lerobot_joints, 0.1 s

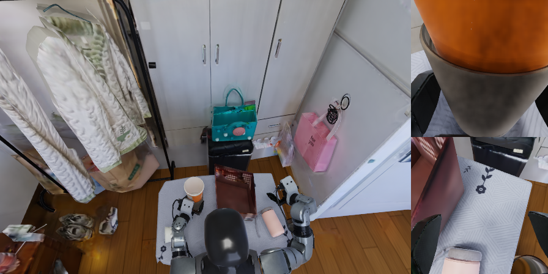R joints -29 -46 -29 -21 -9 77 80, 301 -267 164, 68 35 -64, 41 -91 -6, 82. L joints -10 8 5 -18 1 26 -30, 326 100 59, 85 -45 -27, -47 -88 0, 75. Camera -104 70 1063, 63 -3 -77, -6 -100 -1
{"right_j1.pos": -28.9, "right_j2.pos": -45.9, "right_j3.pos": -28.5, "right_j4.pos": -21.3, "right_j5.pos": -9.0, "right_j6.pos": 77.5, "right_j7.pos": 79.9, "right_grip.pos": 100, "left_j1.pos": -9.8, "left_j2.pos": 8.4, "left_j3.pos": 4.7, "left_j4.pos": -18.0, "left_j5.pos": 0.9, "left_j6.pos": 26.1, "left_j7.pos": -30.3, "left_grip.pos": 92}

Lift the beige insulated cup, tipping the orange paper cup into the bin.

{"right_j1.pos": -31.3, "right_j2.pos": -45.4, "right_j3.pos": -26.5, "right_j4.pos": -19.4, "right_j5.pos": -8.6, "right_j6.pos": 75.3, "right_j7.pos": 79.7, "right_grip.pos": 100, "left_j1.pos": -10.4, "left_j2.pos": 8.7, "left_j3.pos": 5.0, "left_j4.pos": -22.0, "left_j5.pos": 0.7, "left_j6.pos": 30.6, "left_j7.pos": -30.4, "left_grip.pos": 88}
